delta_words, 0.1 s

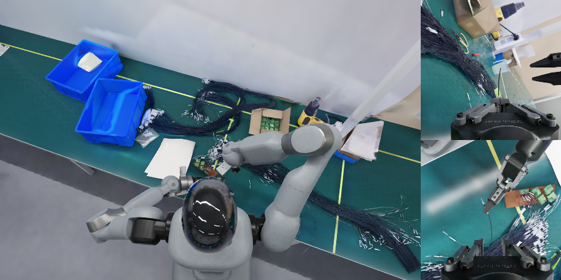R 89 1192 453, 0 98 17, -69 -12 72, 28. L 63 1264 429, 95 22 21, 28 -91 -30, 2. Camera 1398, -1 89 46, 100 1 0

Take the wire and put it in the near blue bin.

R left 1 near 1 tipaway 0 open 1 L left 12 up 2 away 4 tipleft 1 close 2
